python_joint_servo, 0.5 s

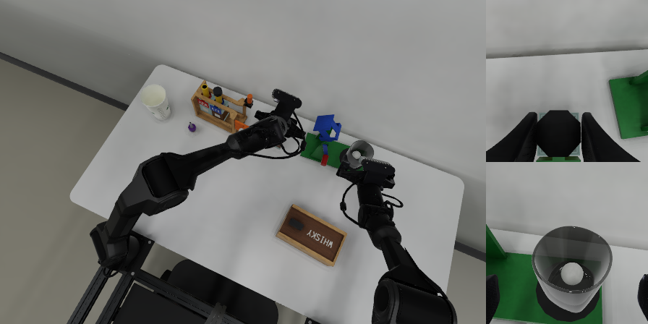R joints 7 115 -59 -8 -20 5, 508 -232 108, 84 16 -52, 18 -98 0, 99. L joints -36 129 -113 29 47 -45, 515 32 151, 62 -3 -78, -6 -100 -1, 28. Camera 109 -19 869, 31 14 -94, 42 -91 0
right.servo_j([0.121, 1.999, -1.027, -0.144, -0.353, 0.091])
right.gripper.move(0.099)
left.servo_j([-0.627, 2.256, -1.979, 0.502, 0.821, -0.787])
left.gripper.move(0.028)

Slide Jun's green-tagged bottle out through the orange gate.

right.gripper.move(0.100)
left.servo_j([-0.690, 2.296, -2.071, 0.529, 0.879, -0.834])
left.gripper.move(0.000)
